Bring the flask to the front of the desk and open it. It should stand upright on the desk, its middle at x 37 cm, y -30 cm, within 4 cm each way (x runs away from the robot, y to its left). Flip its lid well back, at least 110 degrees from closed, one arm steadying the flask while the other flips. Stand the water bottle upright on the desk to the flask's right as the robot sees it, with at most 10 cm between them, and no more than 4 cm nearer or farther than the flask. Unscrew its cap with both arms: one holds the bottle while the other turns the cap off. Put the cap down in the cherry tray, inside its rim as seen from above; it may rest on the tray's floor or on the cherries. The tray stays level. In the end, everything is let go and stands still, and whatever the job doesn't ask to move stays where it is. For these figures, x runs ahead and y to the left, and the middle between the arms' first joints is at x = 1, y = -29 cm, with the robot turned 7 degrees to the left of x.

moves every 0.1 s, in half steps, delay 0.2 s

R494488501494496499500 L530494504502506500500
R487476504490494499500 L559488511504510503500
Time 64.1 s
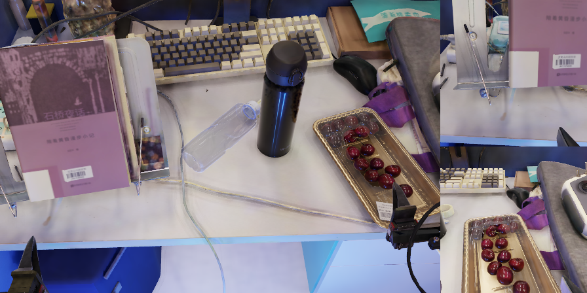C551 R572622328492522597599495509088 L429624305499521598600492503088

R477456507484488498500 L596476519510514503500
R471446508480484497500 L614466525514514504500
R468442509479482495500 L623460529516512502500
R467446507477482494500 L624452533518506499500
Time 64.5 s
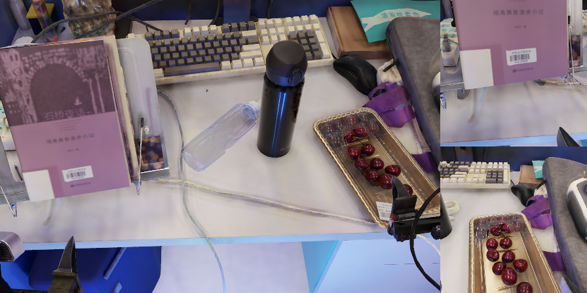C551 R570617329489531595599494514088 L444625307510522597599496490088

R467448507477482494500 L628452536521500495500
R467448505474482496500 L630460536519496493500
R467450505474482496500 L628470536517488492500
R467450503474482496500 L628480536515484492500
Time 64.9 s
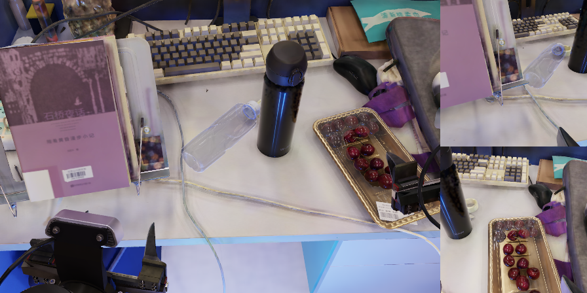C551 R565605331480544588597494525088 L470621313516517597599502483088

R469452503475480494500 L626490535513478494500
R469452503473480494500 L626498535511474496500
R471456502475482494500 L626502535509474497500
R474462498478486497500 L626504533508474499500
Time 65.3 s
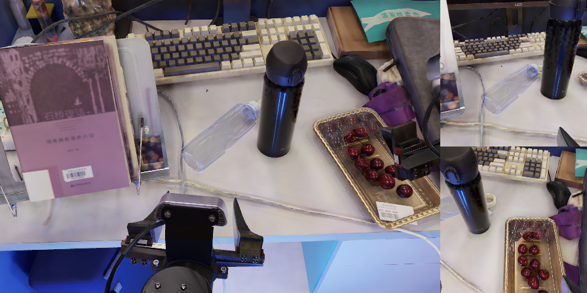C551 R559594333473558577593496536088 L496620320508509599600501492088

R481474495482488497500 L619508540508474501500
R484480496488490498500 L613512543506472501500
R491492495492494499500 L576520560506474503500
R495498495 L548526568504476503500
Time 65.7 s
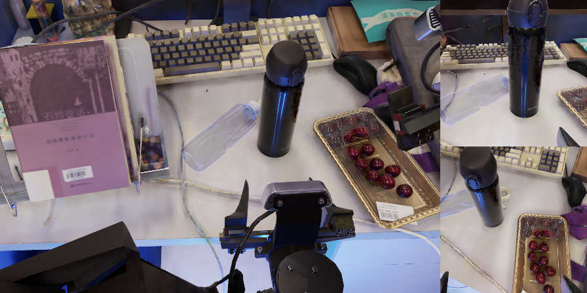C551 R556588334469567568590498543088 L519622327494504600600500506088

R497498495 L521522564504480503500
R496498497 L508514554502484502500
R496498497 L502504529502492500500
R496498497 L503498509
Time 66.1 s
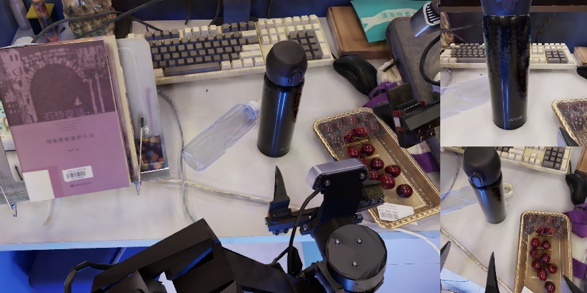C551 R555587333469569565589499545088 L531628340476500597597500524088

L502494500
L502494500
L502494500
L502494500
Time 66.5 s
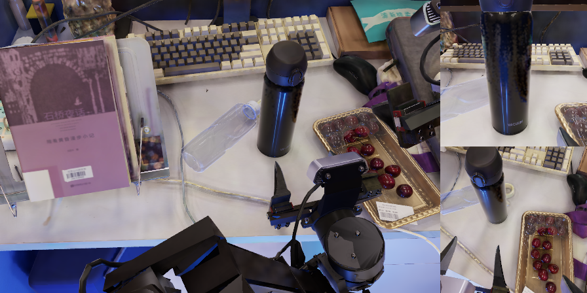C551 R555586333468569565589499545088 L531629342474500597597501526088

L502496500
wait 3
L497502520500498500500
L494508540500496500500
L488522569498492502500
L483530588497488504500
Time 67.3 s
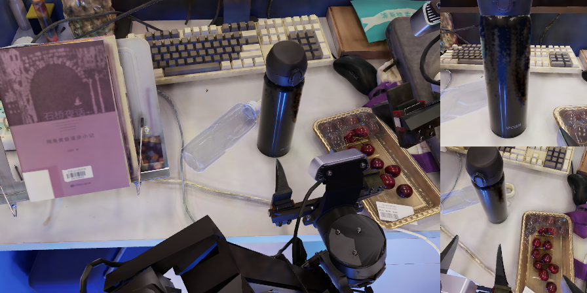C551 R555586333468569564589499545088 L532628344474500596596500526088

L480526592497490504500
L477522588500494502500
L483512570
L485508560
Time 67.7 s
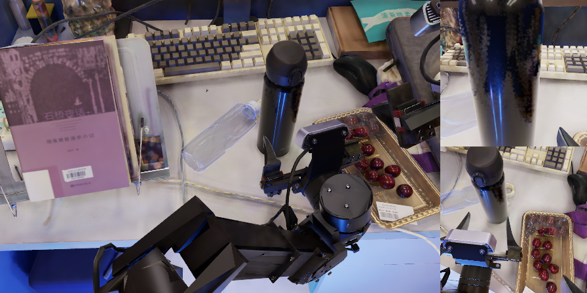C551 R555586333468569564589499545088 L528632360466500594594501534088

L487504545
L491504533
L497506518498502502460
L501506508498502502460
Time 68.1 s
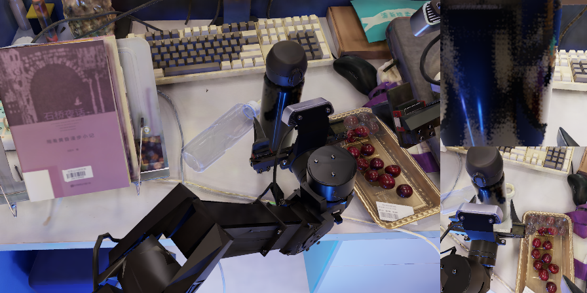C551 R555586333468569564589499545088 L525633370466500594594501534088

L502504502500500500460
L500504502500500500460
L500504502500500500460
L500504502500500500460
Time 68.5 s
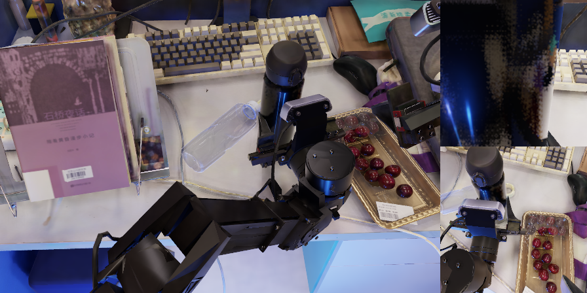C551 R555586333468569564589499545088 L524633372466500594594502534065

hold
hold
hold
hold
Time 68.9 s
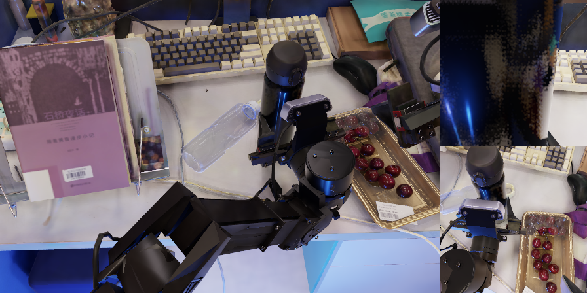C551 R555586333468569564589499545088 L524633372466500594594501534065

L504488488
L508474475
L489470450498508500490
L470464429500516498490
L447466421503522496490
L433468423505528493490
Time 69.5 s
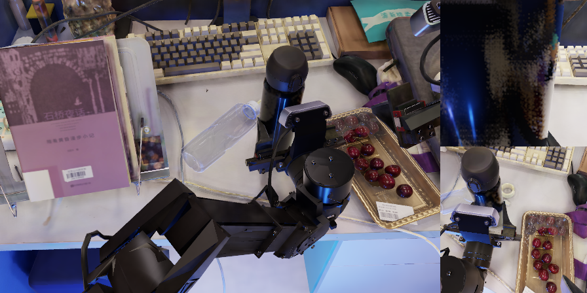C551 R555586333468569564589499545088 L523633366470502595595505530065

R482514513491512505484 L426468424508530489490
R464526527485524508484 L426468424508530487490
R444544546474542514491 L428468426508526487490
R434552561469556518500 L430468429508522487490
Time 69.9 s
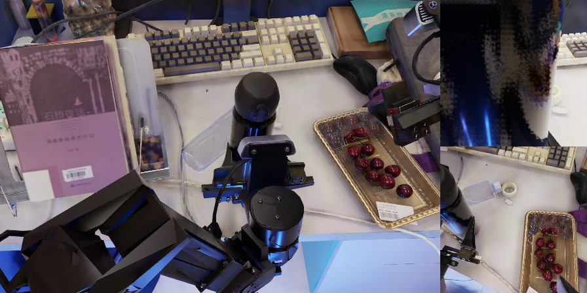C551 R553587333468570564589501545082 L511633353485504599599507515065

R425558568464564521500 L439472438510514487490
R425558566464566523500 L443474447510506489490
R426560564464566523500 L459474461508500489490
R426562560463566521500 L470474471508498489490
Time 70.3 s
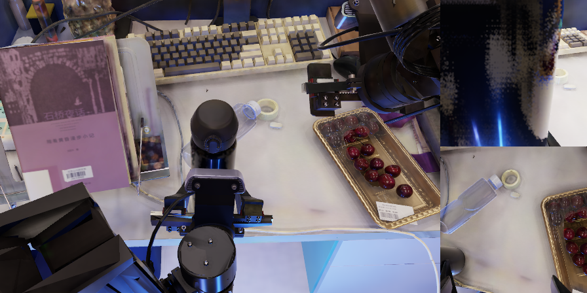C551 R536599344479582553598517512073 L495633338500505600600505499065

R425564557463564519500 L486474486507498491490
R427562556463564519500 L493476495507498493490
R434558549465558517500 L498476498507498493490
R441552540467552517500 L498476498507498493490
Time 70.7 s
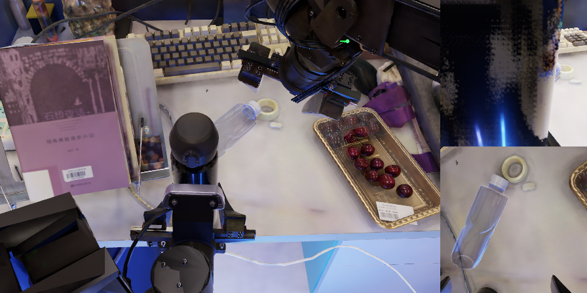C551 R519610357486591539591527470073 L490632333501504600600504499065

R458538526474540512500 L498478500507498493490
R471528518479530507500 L498478500507498493490
R489514506488516502500 L498482500505498495490
R502506498494508499500 L498488500
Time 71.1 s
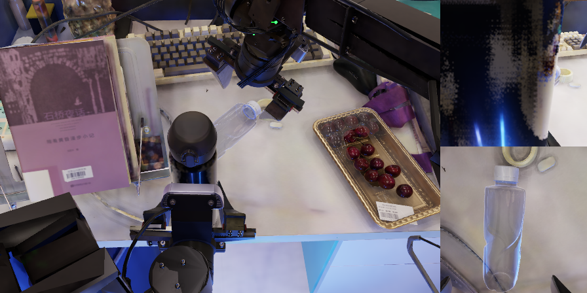C551 R507619366486595526576528441073 L490631333501502600600502499065

R507500495 L500496500
R506498499
R506498499
R506498499
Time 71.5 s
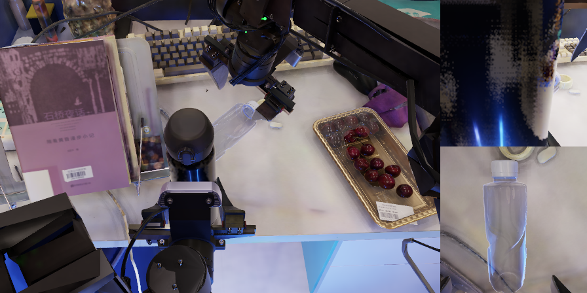C551 R505620366486596523572526436073 L490629333500501600600500500065

R506498499
R504498501
R504498501
hold
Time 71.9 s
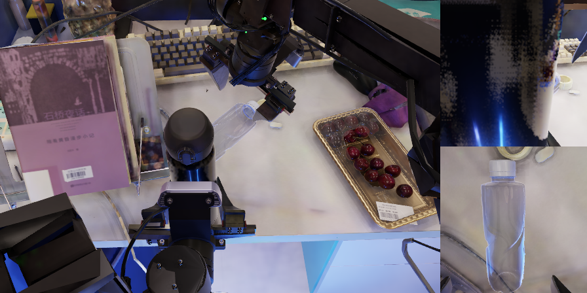C551 R506620366486596523572525436073 L490629333500501600600500500065

hold
hold
hold
hold
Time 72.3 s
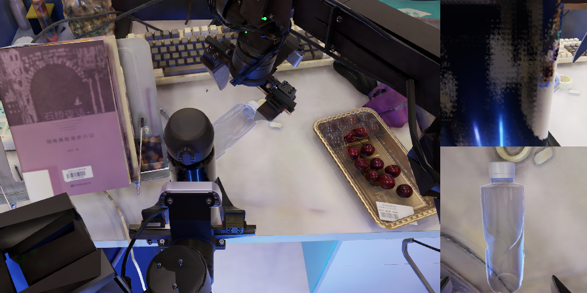C551 R506620366487596523572525436073 L490629333500501600600500500065

hold
hold
hold
hold
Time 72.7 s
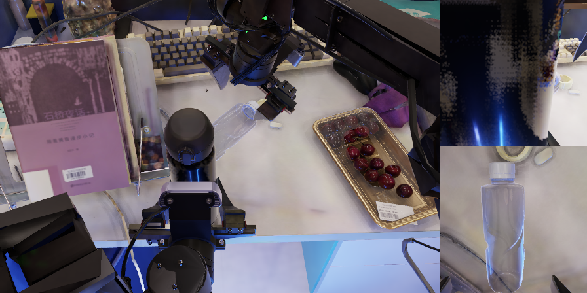C551 R506620366487596523572525436073 L490629333500501600600500500065

hold
hold
hold
hold
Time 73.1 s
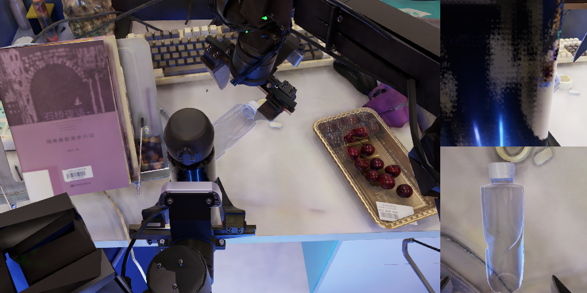C551 R506620366487596523572525436073 L490629333500501600600500500065

hold
hold
hold
hold
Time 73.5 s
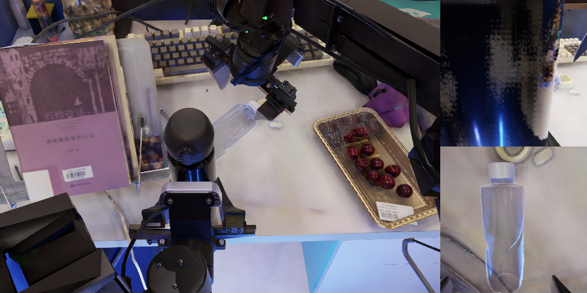C551 R506620366487596523572525436073 L490629333500501600600500500065

hold
hold
hold
hold
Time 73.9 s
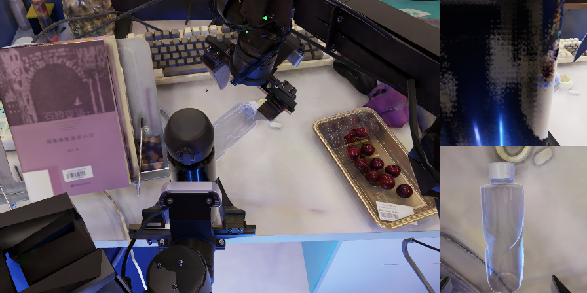C551 R506620366487596523572525436073 L490629333500501600600500500065

hold
hold
R495520505495498505500
R492540513491494509500
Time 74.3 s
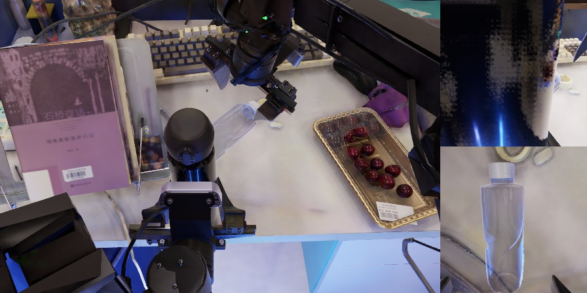C551 R506620366487596523572525436073 L490629333500501600600500500065

R483570522483490518500
R478594525477488521500
R474594522479488521500
R475580518483490518500
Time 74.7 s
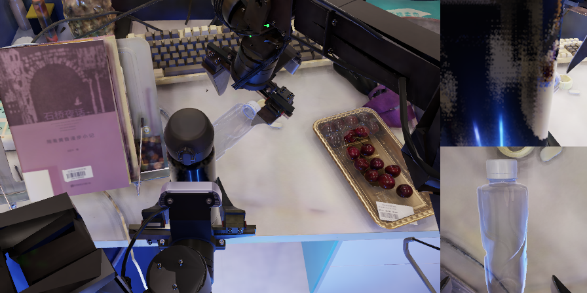C551 R505628368480597516572525435073 L490629333500501600600500500065

R472554510492492513500
R477540505497494508500
R484526502
R486524500
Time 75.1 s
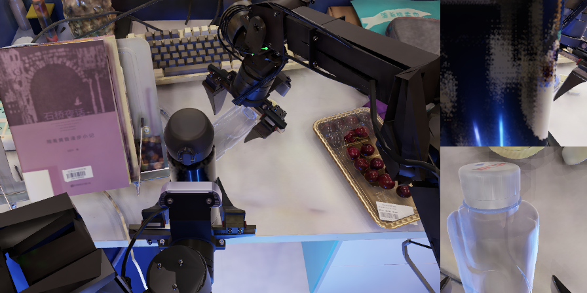C551 R503641372473596507572525436073 L490629333500501600600500500065

R488518498498498502460
R490512497498498502460
R490508497498498502460
R492506497498498502460
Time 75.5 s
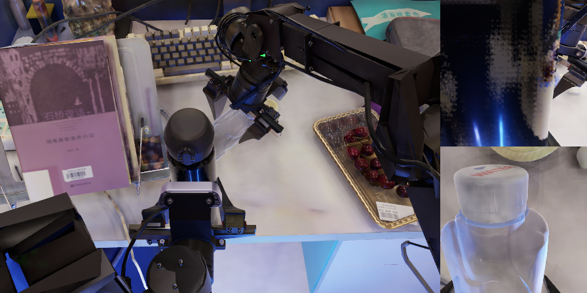C551 R502644372472596507572526436060 L490629333500501600600500500065

R493506495498498502460
R493506495498498502460
R492506497498498502460
R492506497
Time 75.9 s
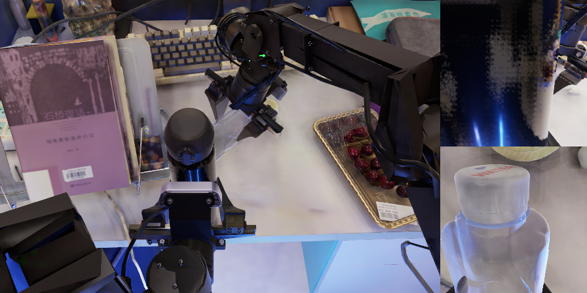C551 R502644372472596507572526436049 L490629333500501600600500500065

R492504497
R492504497
R494504497
R495504495
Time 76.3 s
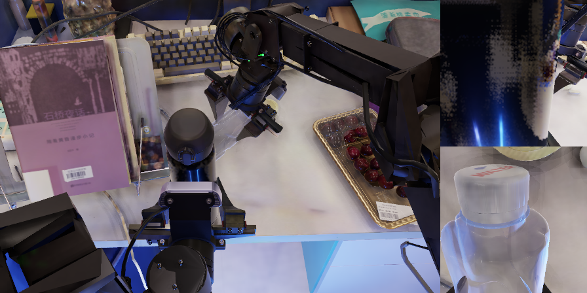C551 R502644372472596507573526436049 L490629333500501600600500500065

R495504495
R496504497
R497502495
R497502495
R497484495502498502490
R496466497504496501490
R501440494514490498490
R507416495527486498490
R524408500547480497490
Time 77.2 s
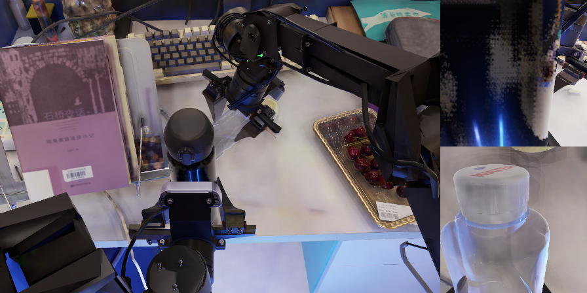C551 R501644371472596506574526438049 L490629333500501600600500500065

R534412505563476499490
R538428504571472497490
R536430505575470497490
R533426509577468497490
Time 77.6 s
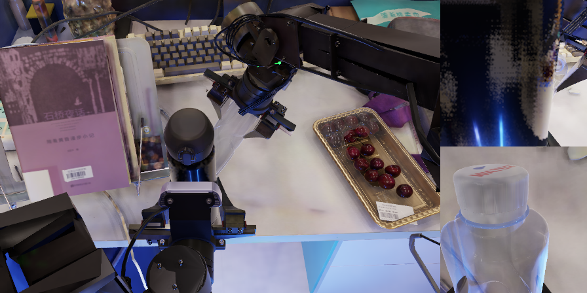C551 R506635365473593523583535457049 L490629333500501600600500500065

R533420511579468498490
R537422512581468498490
R537424508581470498490
R541428508581470500490
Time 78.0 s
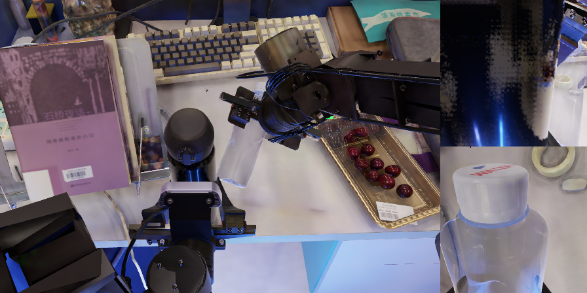C551 R512631361467583546590542488049 L490629333500501600600500500065

R544430507583472500490
R546434503583470500490
R549436499583470502490
R548440493585468503490
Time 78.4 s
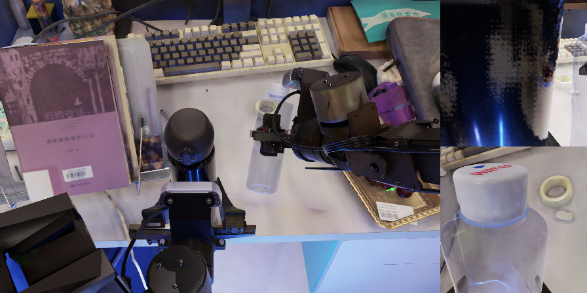C551 R520629356456562565589537526049 L490629333500501600600500500065

R552448488585468501490
R550456489577474499490
R546464489569478498490
R533476499549490499490
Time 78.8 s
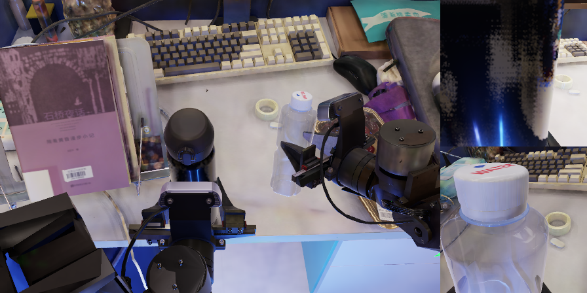C551 R530628351437529572577517561049 L490629333500501600600500500065

R519488505532498501490
R512492512518504501490
R512496512512506502490
R514496512506508501490
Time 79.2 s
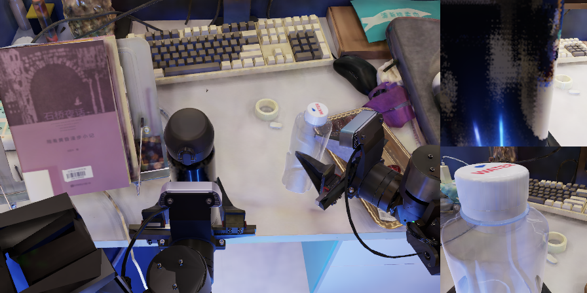C551 R534629350429513569570502571049 L490629333500501600600500500065

R514498512504510501490
R514498512502510500490
R514498512502510500490
R514496512502510500490
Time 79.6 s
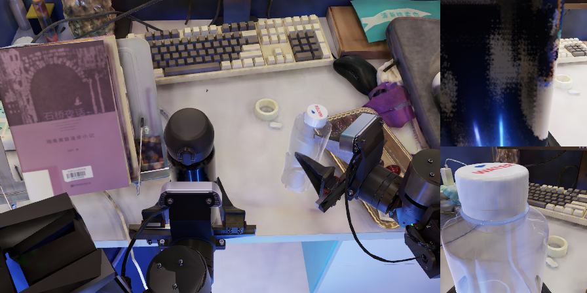C551 R534629350428511569569500572049 L490629333500501600600500500065

R514496512500510500490
R514496512500510500490
R514498512500510500490
R512498512502508500490
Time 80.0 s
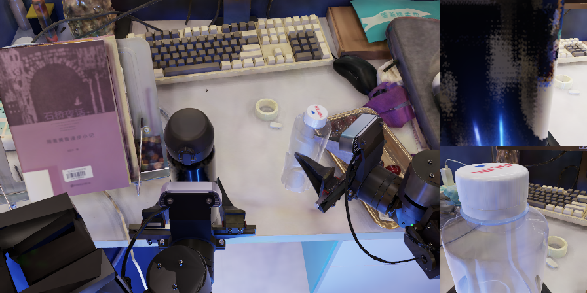C551 R534629350429510569570500572049 L490629333500501600600500500065

R511498510502508500490
R507498507
R503498505
hold
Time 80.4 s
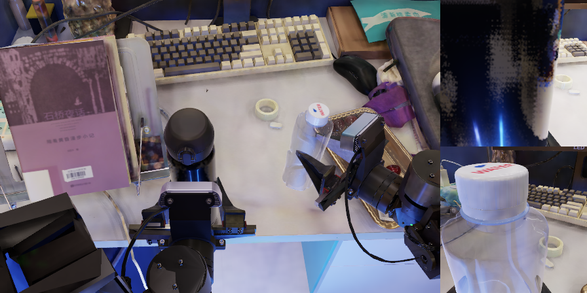C551 R535629351431510571572500570049 L490629333500501600600500500065

hold
hold
R498498500500498500530 L512498516
R498498500500498500530 L521496534
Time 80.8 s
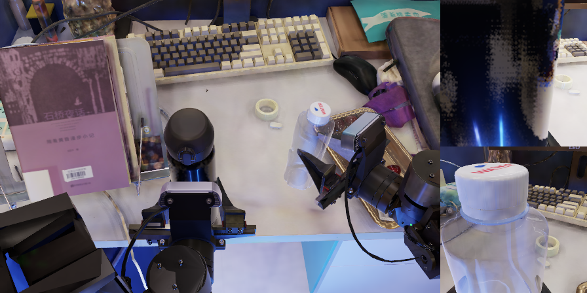C551 R535629351432510572573500569049 L490629333500501600600500500065

R503480492489502490525 L538496556
R506464485477506480507 L548498570
R516448476460512468500 L550502570
R525452471443518459500 L545508565
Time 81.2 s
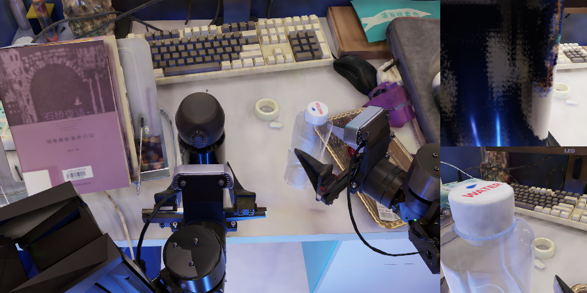C551 R537624352434512574574498567077 L495628341499500600600499501065

R530446460439518460500 L530522545
R533446452441518463500 L518530527
R517446454448514470510 L508526511
R500444458455514475510 L503514507
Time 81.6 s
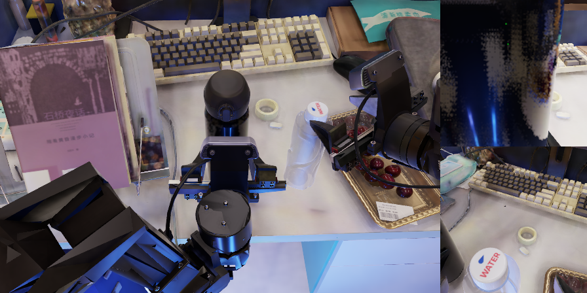C551 R540608349446539575580498559078 L502629351500500600600500500065

R460462468466512483506 L501504504
R431474475475512488500 L500504502
R408482482481510493500
R403478489486512496500
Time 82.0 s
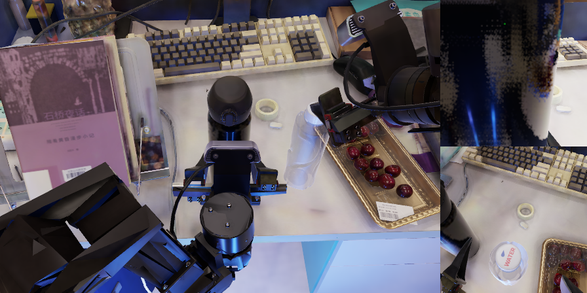C551 R537594342461565565585498553087 L503633352500501600600501500065

R408480490490512497500 L500504502
R418482492492512497500
R440488493492510497500
R458492494494506499500
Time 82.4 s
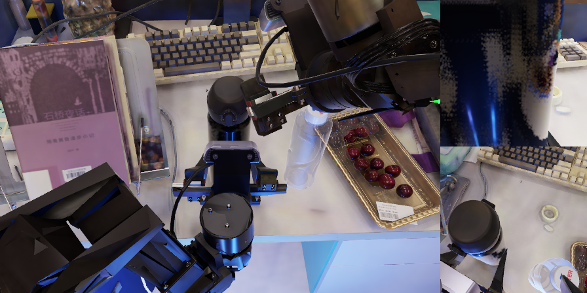C551 R518590341467571562587498549087 L503633353500501600600500500065

R482496495
R495498495
hold
hold
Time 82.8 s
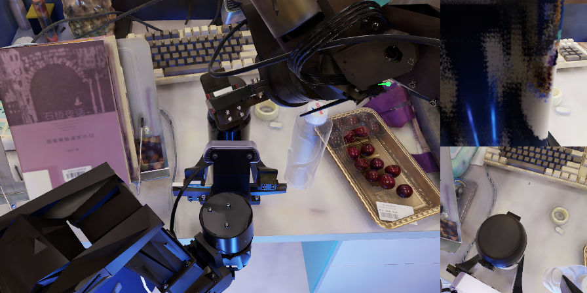C551 R510589340469573561589498546087 L503633353500501600600500500065

hold
hold
hold
hold
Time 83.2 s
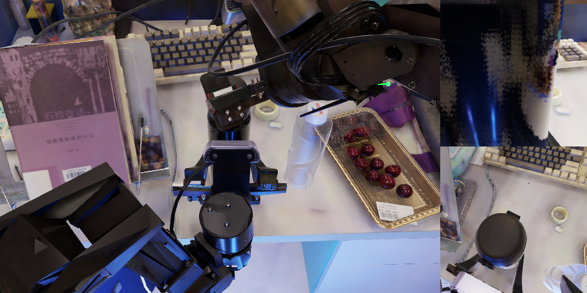C551 R510589340470573561589498546087 L503633353500500600600500500065

hold
hold
R495508507511500506491
R490516515521498511491
R482524528537496520494
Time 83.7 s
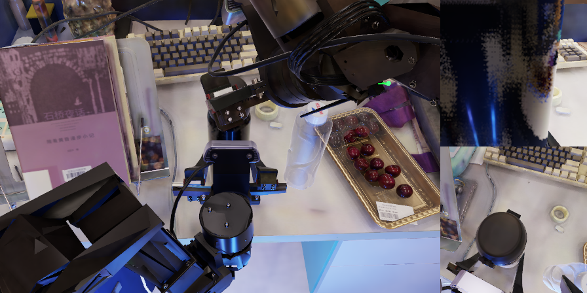C551 R510589340470573561589498546087 L503633353500501600600500500065

R474524537550494528500
R472520540552494528500
R472512540550494528500
R479502535534498519500
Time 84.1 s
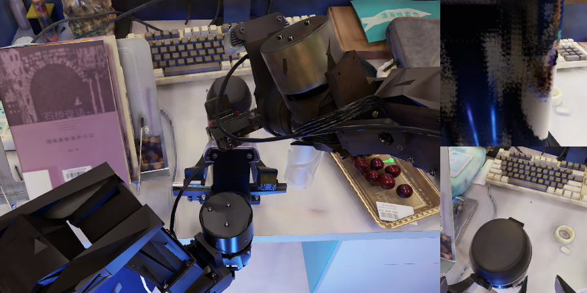C551 R508598344461555574588498548079 L503633353500501600600500500065

R483502530519500511500
R491500521509500505500
R494506513
R497504506502498500460
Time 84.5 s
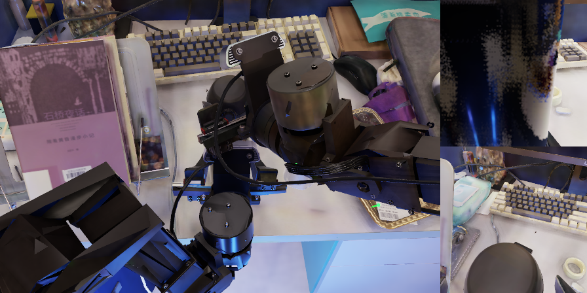C551 R504601350455537581587498549079 L503633353500501600600500500065

R498502502502498500460
R498500502502498502460
R498500502502498502460
R498500500502498502460
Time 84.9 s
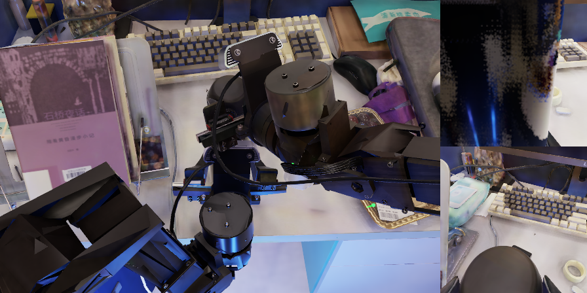C551 R503602351456537582588498548061 L503633353500501600600500500065

R498500502502498500460
hold
hold
hold
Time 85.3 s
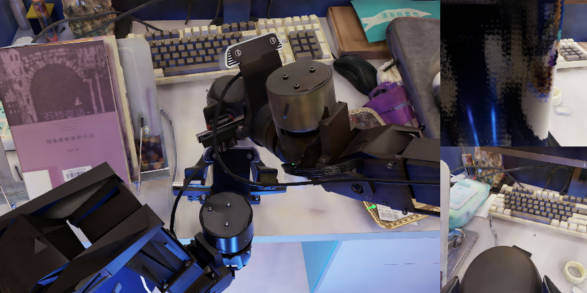C551 R503602351455536582587498548061 L503633353500501600600500500065

hold
R500498500494500501490
R500496498488500500490
R500494498480500501490
R500494498473500502490
